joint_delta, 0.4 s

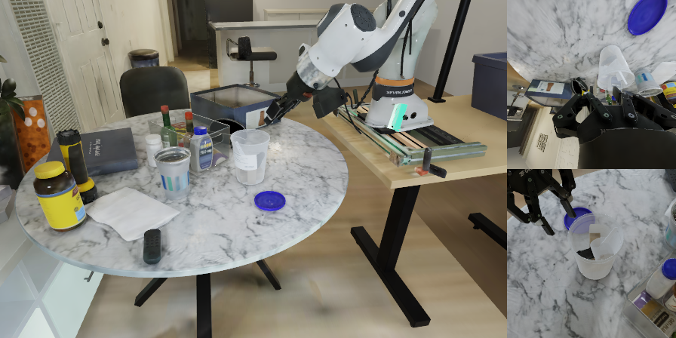R joints -61 -27 93 -153 -36 157 115, 428 126 193, 41 -48 -78, 75 66 -1, 50. Camera 633 942 501, -16 -86 -49, -98 18 0

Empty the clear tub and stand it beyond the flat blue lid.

R423396612542538483594495
